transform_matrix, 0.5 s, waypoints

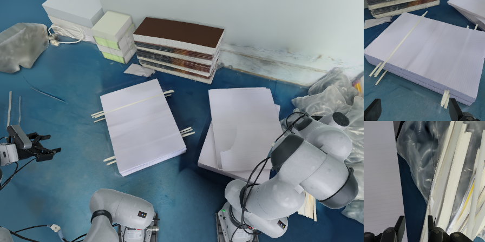R 351 -633 157, 12 -4 -99, -8 -100 3, 34. L 274 594 368, 52 -50 -69, -70 -72 0, 89. Camera -86 21 1237, 47 0 -88, -1 -100 -1
right matrix: 0.990 -0.082 0.116 0.351 -0.078 -0.996 -0.044 -0.633 0.119 0.035 -0.992 0.157; gripper: 0.034
left matrix: 0.498 -0.696 0.517 0.274 -0.481 -0.718 -0.503 0.594 0.722 0.002 -0.692 0.368; gripper: 0.089

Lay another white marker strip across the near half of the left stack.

right matrix: 0.931 -0.322 0.175 0.266 -0.316 -0.947 -0.058 -0.642 0.184 -0.002 -0.983 0.157
left matrix: 0.498 -0.696 0.517 0.274 -0.480 -0.718 -0.504 0.594 0.722 0.003 -0.692 0.368
